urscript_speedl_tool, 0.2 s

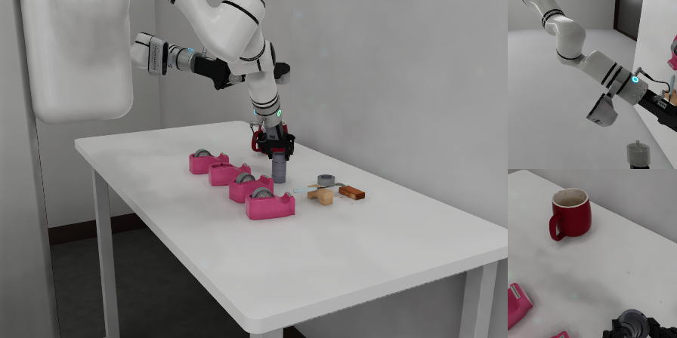R 61 366 1316, 18 77 61, 96 0 -29, 34. L -32 190 1371, 81 17 -56, -14 99 10, 3. Camera 440, 0 29 96, 100 0 0

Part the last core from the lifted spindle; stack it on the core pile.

speedl(in_tool([-0.001, -0.002, 0.003, 0.00, 0.00, 0.02]), a=5) # right
rq_move(58) # right
speedl(in_tool([0.000, 0.000, 0.000, 0.00, 0.00, 0.00]), a=5) # left
rq_move(255) # left
